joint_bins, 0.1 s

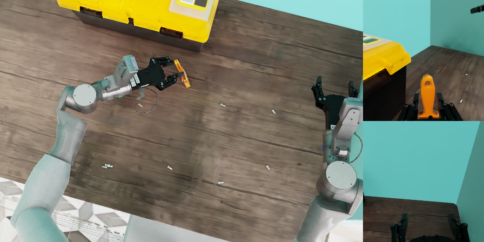R joints 12 9 2 -115 3 51 9, 576 -238 255, 95 12 -27, 12 -99 0, 70. L joints -16 34 15 -79 -29 3 -48, 548 159 144, 57 -81 -14, -82 -57 0, 31. Camera 167 43 1325, 20 5 -98, 26 -97 0

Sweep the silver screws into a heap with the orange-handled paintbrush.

128 128 128 128 128 128 128 255 140 133 121 119 125 128 132 0
